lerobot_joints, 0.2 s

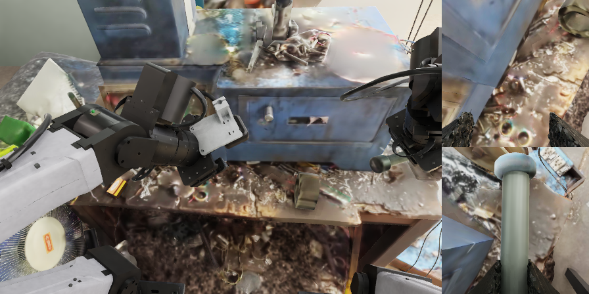R joints -10 66 55 -55 20 55, 246 -311 158, 33 -41 -85, -91 -38 -17, 19. L joints -30 54 42 -36 8 34, 229 51 155, 50 -44 -75, -84 -45 -29, 59. Camera -97 -4 564, 64 9 -76, 8 -100 -5
{"right_j1.pos": -9.7, "right_j2.pos": 65.5, "right_j3.pos": 55.2, "right_j4.pos": -54.6, "right_j5.pos": 19.9, "right_j6.pos": 55.1, "right_grip.pos": 20, "left_j1.pos": -29.9, "left_j2.pos": 54.5, "left_j3.pos": 42.4, "left_j4.pos": -36.4, "left_j5.pos": 7.5, "left_j6.pos": 34.4, "left_grip.pos": 62}

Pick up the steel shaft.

{"right_j1.pos": -9.9, "right_j2.pos": 65.7, "right_j3.pos": 48.0, "right_j4.pos": -43.6, "right_j5.pos": 24.9, "right_j6.pos": 64.5, "right_grip.pos": 0, "left_j1.pos": -33.7, "left_j2.pos": 56.6, "left_j3.pos": 38.8, "left_j4.pos": -26.9, "left_j5.pos": 10.1, "left_j6.pos": 39.8, "left_grip.pos": 62}
